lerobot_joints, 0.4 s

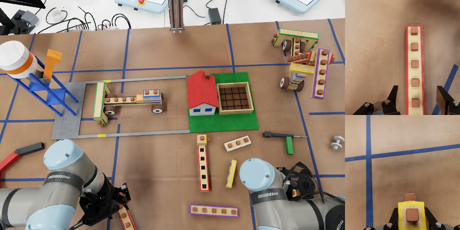R joints 95 -89 151 -144 -125 106, 255 -365 26, -8 -57 -82, -99 14 0, 32. L joints -89 -77 -143 -72 80 155, 204 194 63, -37 -20 -91, -47 88 -1, 52. Camera 192 -19 828, 41 5 -91, 0 -100 -5
{"right_j1.pos": 95.5, "right_j2.pos": -89.1, "right_j3.pos": 151.2, "right_j4.pos": -144.0, "right_j5.pos": -124.9, "right_j6.pos": 105.8, "right_grip.pos": 36, "left_j1.pos": -88.6, "left_j2.pos": -77.2, "left_j3.pos": -143.1, "left_j4.pos": -71.6, "left_j5.pos": 79.6, "left_j6.pos": 155.4, "left_grip.pos": 59}

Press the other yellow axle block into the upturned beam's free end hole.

{"right_j1.pos": 94.0, "right_j2.pos": -99.7, "right_j3.pos": 148.8, "right_j4.pos": -133.8, "right_j5.pos": -117.7, "right_j6.pos": 102.0, "right_grip.pos": 0, "left_j1.pos": -88.6, "left_j2.pos": -77.2, "left_j3.pos": -143.1, "left_j4.pos": -71.6, "left_j5.pos": 79.6, "left_j6.pos": 155.4, "left_grip.pos": 59}
